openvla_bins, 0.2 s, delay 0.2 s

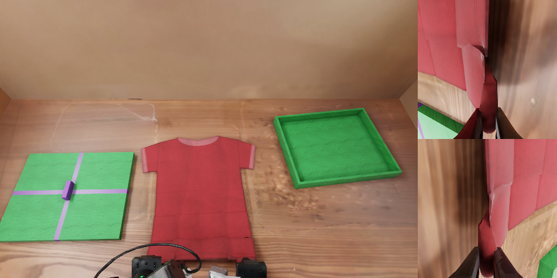R 95 323 647, -2 -8 100, -2 -100 -8, 10. L -137 323 638, 0 9 100, 3 100 -9, 10. Camera 783, 0 -55 -83

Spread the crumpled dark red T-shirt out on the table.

128 128 128 129 128 128 80 128 128 128 128 128 127 78
